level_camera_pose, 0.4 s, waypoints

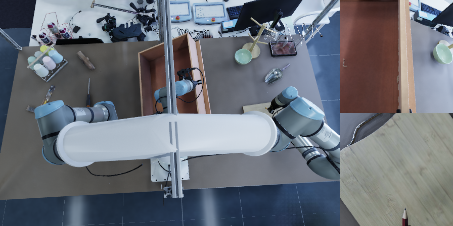R 718 1561 530, 1 100 -1, -46 0 -89, 6. L 158 1326 626, 38 79 48, 88 -47 8, 11. Camera 1633, 0 95 31, 100 0 0
R680890382501600499454500411006 L539831407538579548588453508011

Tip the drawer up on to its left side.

R679890382500600500454500411000 L533826406540578548586450508000
